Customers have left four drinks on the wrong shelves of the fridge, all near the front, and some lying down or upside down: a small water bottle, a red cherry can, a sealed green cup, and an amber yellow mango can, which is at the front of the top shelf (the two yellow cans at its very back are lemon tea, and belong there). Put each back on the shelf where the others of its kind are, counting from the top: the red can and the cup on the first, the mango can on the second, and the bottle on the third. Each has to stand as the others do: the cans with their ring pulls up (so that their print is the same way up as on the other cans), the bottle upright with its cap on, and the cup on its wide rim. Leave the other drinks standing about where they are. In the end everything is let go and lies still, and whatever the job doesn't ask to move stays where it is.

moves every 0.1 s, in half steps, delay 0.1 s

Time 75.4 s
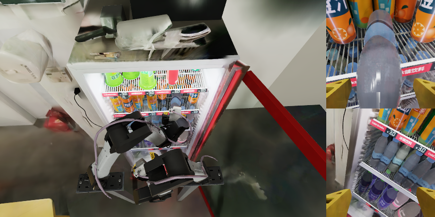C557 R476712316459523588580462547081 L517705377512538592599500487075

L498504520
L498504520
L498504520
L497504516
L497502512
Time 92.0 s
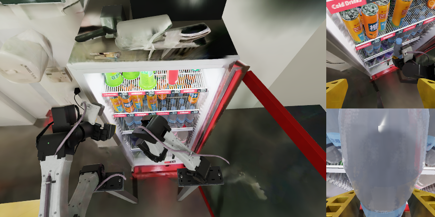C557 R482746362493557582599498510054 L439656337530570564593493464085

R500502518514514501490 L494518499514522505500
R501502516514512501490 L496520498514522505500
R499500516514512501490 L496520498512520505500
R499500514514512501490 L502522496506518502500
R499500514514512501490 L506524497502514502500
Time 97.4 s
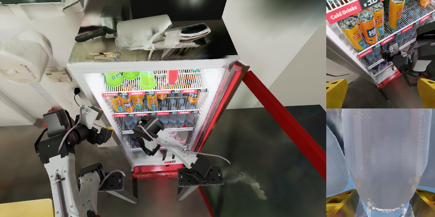C557 R473749389501522597600501499061 L437657337536564568587502451085

R505504468492494497500
R506502450490494497500
R501492438492496499500
R495474437494498503500
R493458439497502508500
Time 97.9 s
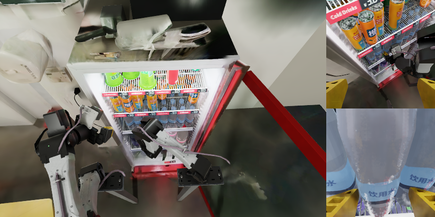C557 R475753383499529596600495502061 L437657337536564568587502451085

R490444447499504512505
R494440451499504512505
R499436446497504512509
R499430440497504510507
R497432442499504512507
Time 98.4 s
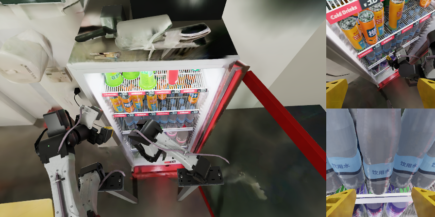C557 R476747372499534594600494503070 L437657337536564568587502451085

R496434450501504514500
R501452468501504512500
R504466480503504512500
R503476488503504508500
R505478488503502506500
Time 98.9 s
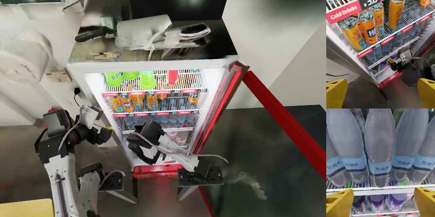C557 R475741366499536593600497502075 L437657337536564568587502451085

R503478488504502504500
R501478488
R497480492504502504500
R498486496
R502496498
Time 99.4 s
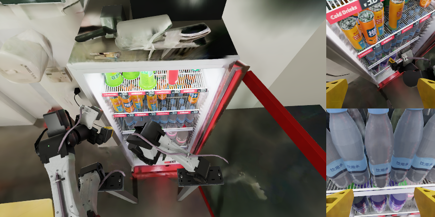C557 R475739365499535594600499501075 L437657337536564568587502451085

R504500498
hold
hold
hold
hold
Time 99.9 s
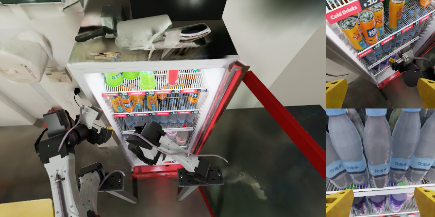C557 R475738365500534594600499501075 L437657337536564568587502451085

hold
hold
hold
hold
hold
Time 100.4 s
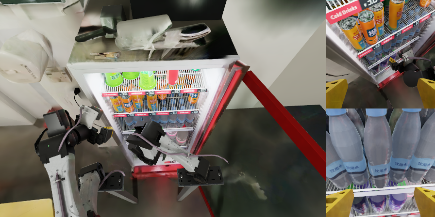C557 R475738365499534594600499501075 L437657337536564568587502451085

hold
hold
hold
hold
hold
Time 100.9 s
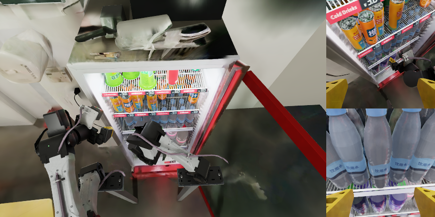C557 R475738365499534594600499501075 L437657337536564568587502451085

done
